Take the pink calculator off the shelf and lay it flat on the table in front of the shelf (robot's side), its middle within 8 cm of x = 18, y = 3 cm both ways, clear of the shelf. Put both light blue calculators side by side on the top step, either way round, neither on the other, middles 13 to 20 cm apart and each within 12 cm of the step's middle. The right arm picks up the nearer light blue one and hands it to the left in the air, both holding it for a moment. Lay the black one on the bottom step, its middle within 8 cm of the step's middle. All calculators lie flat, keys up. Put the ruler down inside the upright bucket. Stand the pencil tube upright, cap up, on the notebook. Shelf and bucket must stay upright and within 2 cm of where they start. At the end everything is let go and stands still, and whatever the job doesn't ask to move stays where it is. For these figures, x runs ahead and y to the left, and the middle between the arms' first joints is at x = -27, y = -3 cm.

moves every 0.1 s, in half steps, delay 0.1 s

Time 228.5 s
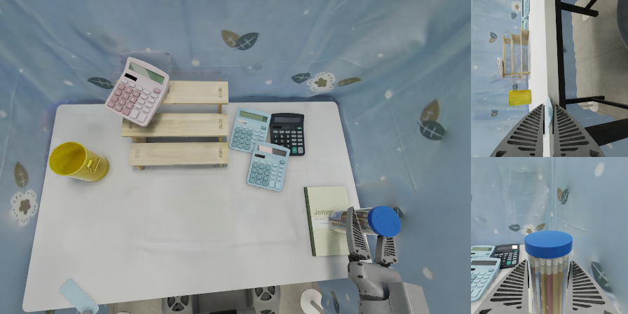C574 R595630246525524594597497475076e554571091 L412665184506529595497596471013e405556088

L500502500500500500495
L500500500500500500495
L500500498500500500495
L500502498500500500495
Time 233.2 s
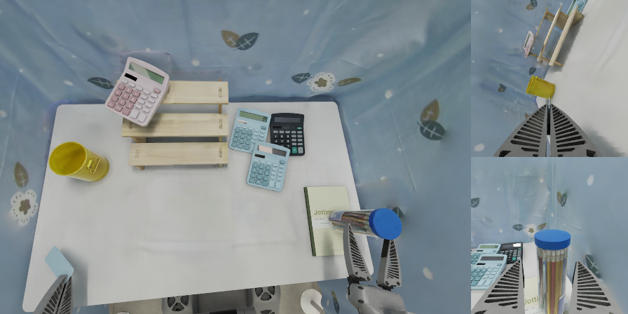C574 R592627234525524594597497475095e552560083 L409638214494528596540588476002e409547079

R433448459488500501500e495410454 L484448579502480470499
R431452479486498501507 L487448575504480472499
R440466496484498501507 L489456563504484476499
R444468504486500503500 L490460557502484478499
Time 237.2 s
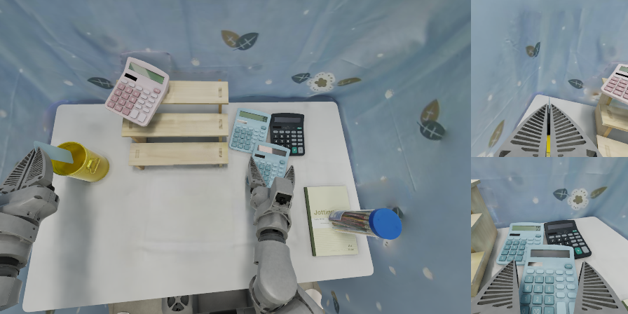C574 R539651285520555581598497479117e541593133 L398618281469546583594501534002e439596130

R504494504 L508566501
R502496504 L510546501
R502496504 L508536501
R502496504 L508532501
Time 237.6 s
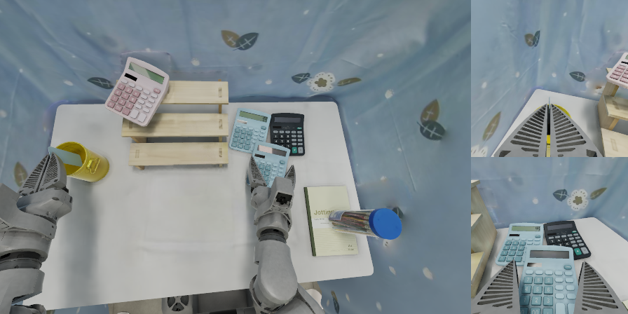C574 R540651285520555581598496479117e542593134 L398627280469546583594501534002e439596128

R502494504 L508532501
R502494504 L508526501
R502496502e512504505 L508522501
R502496502e512504505 L508518503e490498495
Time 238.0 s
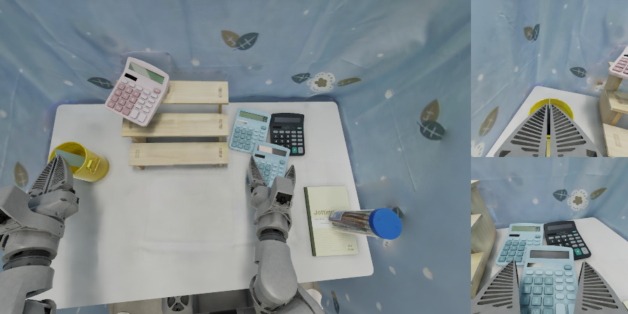C574 R539651285520555581598497479117e542594134 L398632280469546583594501534002e439596126

R504494504 L506514502e488498497
R502494504 L502512502
R500494504 L502512500
R500496504 L502512500
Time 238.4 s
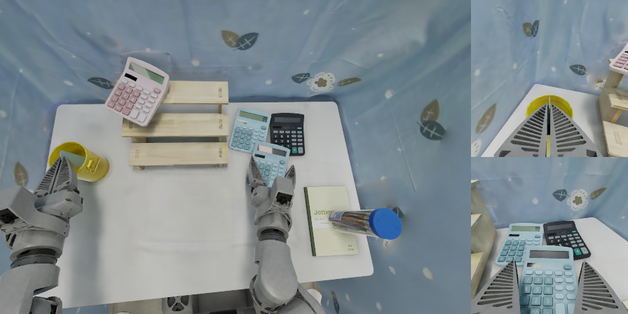C574 R540651285520555581598496479117e544594134 L398634280470546583594501534002e439596126

L502508502
L504504502
L504502502
hold
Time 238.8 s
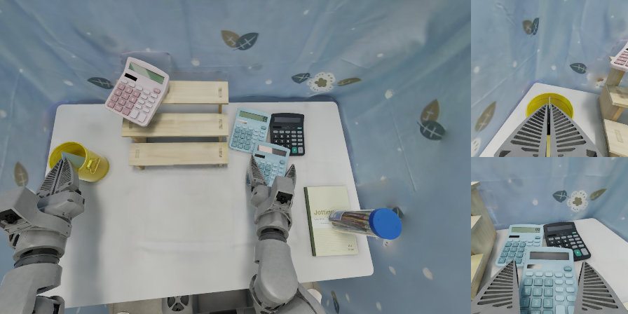C574 R540650285520555581598497479117e543594134 L399636280470546583594501534002e439596126

hold
hold
hold
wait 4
R503508510 L500500500500500500523
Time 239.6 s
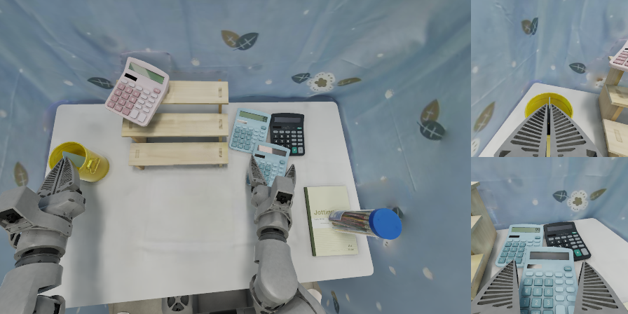C574 R540650285520555581598497479117e543594135 L399636280470546583594501534002e438596126

R506516523 L500500500500500500523
R509522537 L500500500500500500517
R511526543
R509522539 L505478490
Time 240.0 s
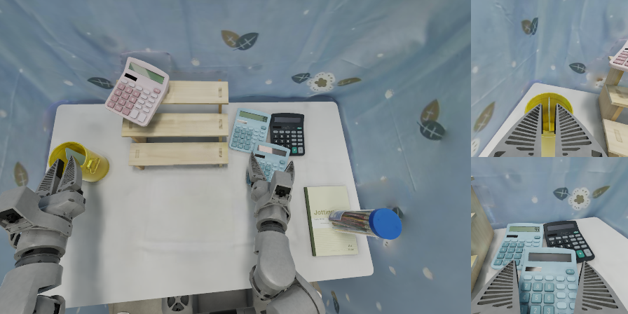C574 R540654290520555581598496479117e543595139 L399636280470546583594501534023e438596125

R510516531 L508456478
R510514527 L519454483503502486506
R510516527 L528464494506504472506
R507508519 L530480506507506464505
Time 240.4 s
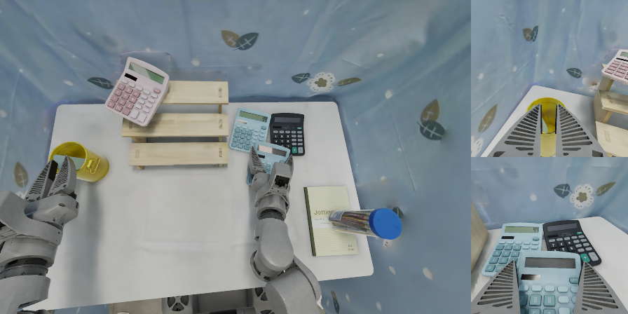C574 R542658296520555581598497479117e543595144 L402628278475547585594492532028e439595124

R505502508 L531488516509506463500
R504500502500500500489 L531490520509506463500
R504500500500500500489 L533494520509506463500e500504522
R504500500500500500490 L533494520509506463500e494504522
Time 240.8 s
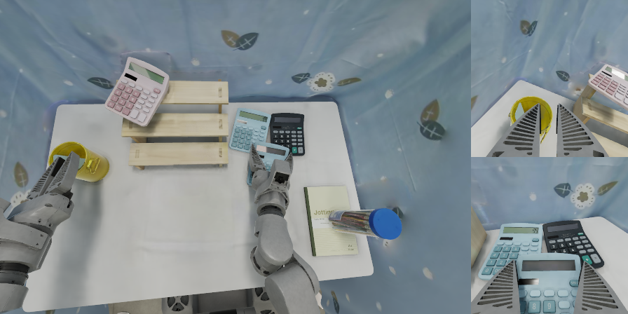C574 R542658297520555581598497479117e543595146 L407626280490547588591469527030e441596127

R504500500 L529496518507506462500
R504482500 L529492520507508462500
R504464500 L532490522509508463500
R506446498 L531492520509506465500
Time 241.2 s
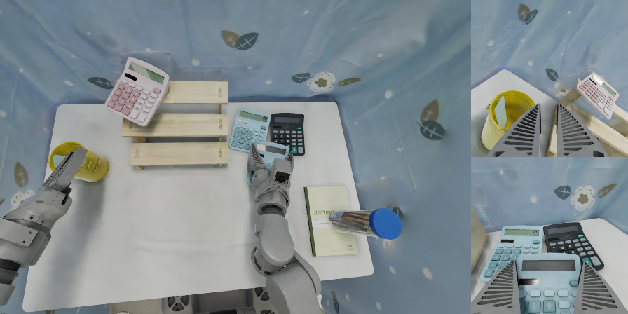C574 R542654298519554582598497479117e543595146 L413625284508542590580443520030e440597131

R506436496 L531494518506506466500e487500515
R504448496 L525494516506504474500e481498507
R502478496 L513498513504504476500
R504496496 L517494515506504468500
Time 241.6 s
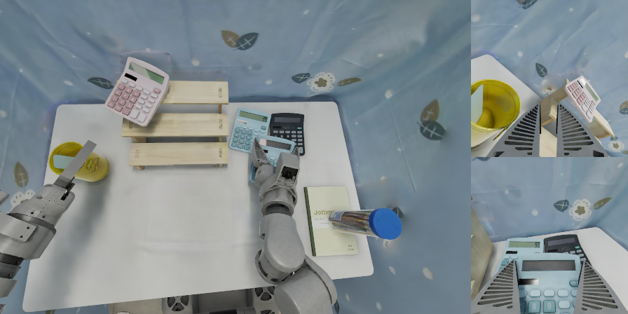C574 R542645298519554582598497479117e542595146 L419625287519536592567427515030e438597135

R504502496 L527490520509506463505
R504504496 L529490520509508463505e475498518
R504504496e510502503 L531490520509508463500e467496516
R504504496e510504503 L521496520509506465500
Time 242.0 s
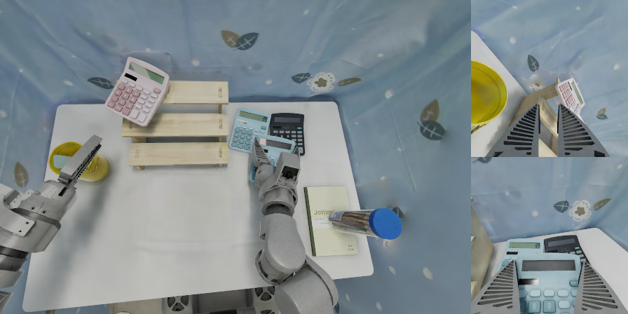C574 R542645297519555582598497479117e543595146 L424623290530525592548413508034e436597139

L525492520509506465500
L523488520509506465500
L515490513506504478500e475494512
L511490513505504480500e471494508
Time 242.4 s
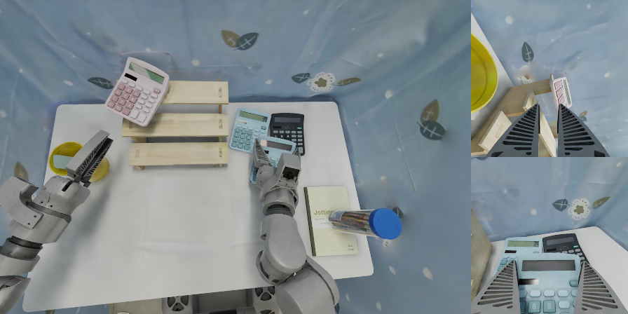C574 R543645297520555581598497479117e544596146 L430622293538512592526404502034e432596143

L509498509504504478500
L513496511506504478500
L509490509505502486500
L507492509503502490500
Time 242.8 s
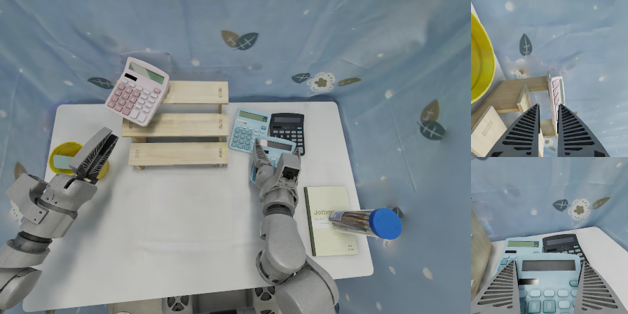C574 R542645297520555581598497479117e544596146 L432622295542504591513401499034e428595145

L507490509503502488500e477492506
L507490509505502486500e473492506
L500502504503502490500
L506498504503502490500
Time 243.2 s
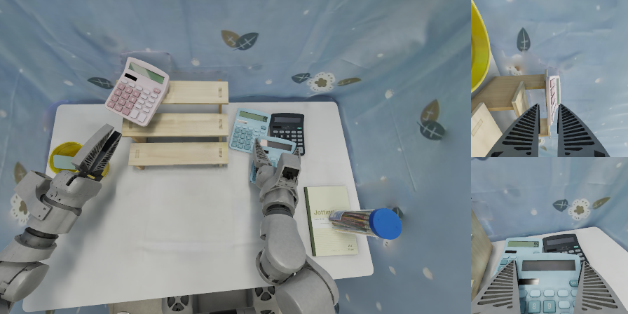C574 R542645297520555581598497479117e544596146 L434621296543499590505400497034e425594147

L507490509503502488500
L508490507503502492500
L504492502
L502492502
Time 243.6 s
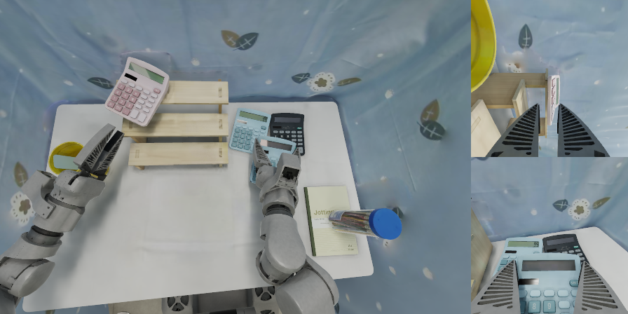C574 R542645297520555581598497479117e544596146 L435621297544496590499400496034e423594149

L502494502
L502494502
L502494502
L502494502
L502496500
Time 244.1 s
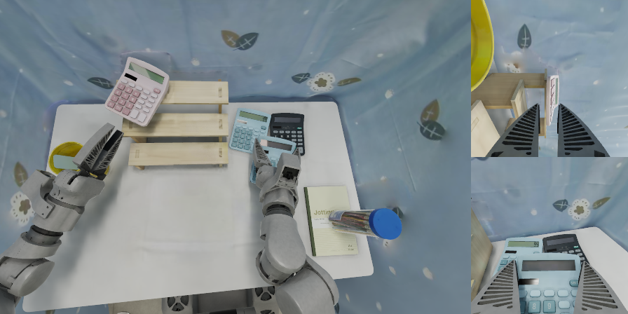C574 R542645297520555581598497479117e544596146 L435621297544496590499400496034e423594149

hold
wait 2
R483488491500496500490 L509500517
R463476481502490500490 L516500531
R452476469502486500490 L519500541
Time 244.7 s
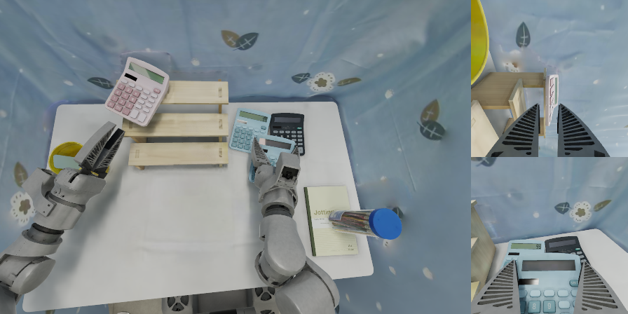C574 R540642297518554583598497480117e544596145 L436620299544495590499400495034e423594151

R449478462500486498490 L519500543
R456482467500488498490 L519500537
R458480467502488498490 L516500529
R454476465502486498490 L516500525
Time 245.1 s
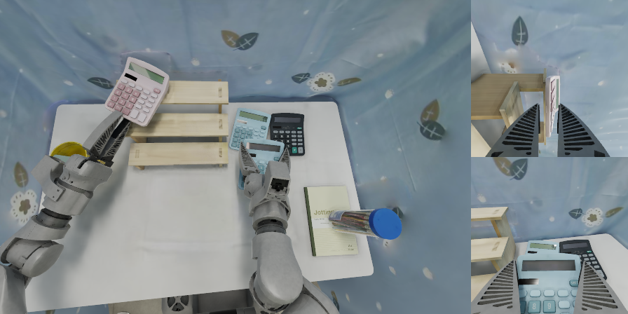C574 R529635292510551585599498489117e545595140 L439620306544496590499400496034e423593156

R456480467500488498490 L515498521
R458478467500488498490 L515498519
R452476465502486498490 L515502521
R460480469502488498490 L515502519
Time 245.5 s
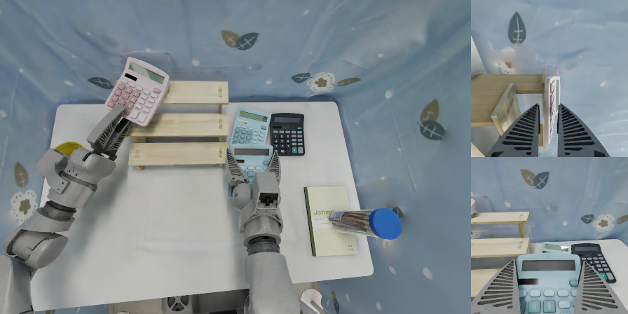C574 R518628285501549587600498499117e548595135 L441620310544496590499400496034e423592160

R458480469500488498490 L509498513
R452474467502486496490 L508500505
R458478469502488496490 L508502503
R483496481 L506502502500500498466
